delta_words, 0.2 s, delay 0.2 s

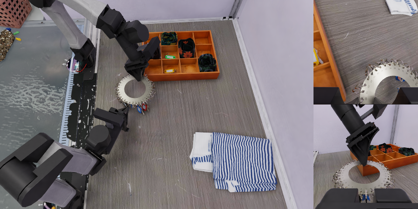R -118 751 360, 35 7 93, 94 0 -35, 1. L -74 738 505, 46 81 -36, -34 -22 -92, 26. Camera 832, 0 89 45, 100 0 0

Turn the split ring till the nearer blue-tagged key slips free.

R right 3 up 41 away 3 tipaway 6 tipright 4 close 1 L left 17 down 33 away 11 tipaway 1 tipleft 6 close 26
